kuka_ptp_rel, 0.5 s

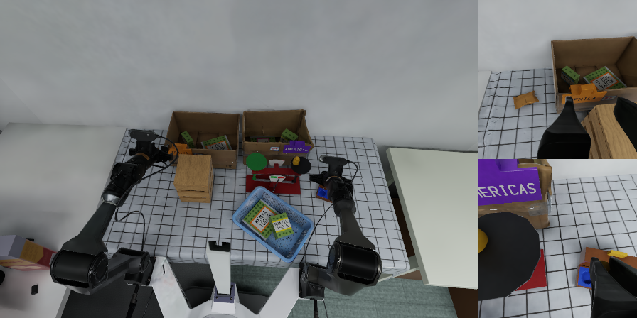R joints -7 78 -44 -1 17 -4, 358 -357 158, 67 -12 -73, -10 -99 7, 12. L joints -4 66 -51 -2 22 1, 361 267 267, 82 -7 -57, -9 -100 0, 48. Camera -155 -40 1026, 54 3 -84, 7 -100 2

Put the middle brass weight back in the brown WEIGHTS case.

R: PTP_REL {A1 -7.65, A2 12.50, A3 11.21, A4 -2.44, A5 -24.15, A6 5.58}
R: GRIP(5.1)
L: GRIP(48.4)
